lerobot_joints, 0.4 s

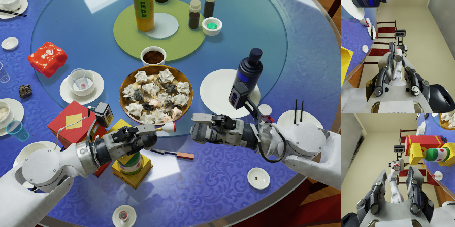R joints -148 27 151 -118 101 -3 15, 440 -36 331, 42 91 -1, 0 -1 -100, 52. L joints 152 29 -144 -108 -101 -17 -34, 440 64 332, 27 -96 0, 0 0 100, 21. Camera 137 77 900, 51 -9 -85, -18 -98 0
{"right_j1.pos": -148.5, "right_j2.pos": 27.3, "right_j3.pos": 150.8, "right_j4.pos": -117.9, "right_j5.pos": 101.4, "right_j6.pos": -3.5, "right_j7.pos": 14.6, "right_grip.pos": 41, "left_j1.pos": 151.8, "left_j2.pos": 28.9, "left_j3.pos": -144.5, "left_j4.pos": -108.3, "left_j5.pos": -101.4, "left_j6.pos": -16.9, "left_j7.pos": -34.4, "left_grip.pos": 16}

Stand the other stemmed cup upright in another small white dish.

{"right_j1.pos": -149.1, "right_j2.pos": 30.6, "right_j3.pos": 151.5, "right_j4.pos": -117.9, "right_j5.pos": 102.4, "right_j6.pos": -4.7, "right_j7.pos": 11.7, "right_grip.pos": 42, "left_j1.pos": 151.8, "left_j2.pos": 29.0, "left_j3.pos": -144.6, "left_j4.pos": -108.3, "left_j5.pos": -101.4, "left_j6.pos": -17.0, "left_j7.pos": -34.3, "left_grip.pos": 0}
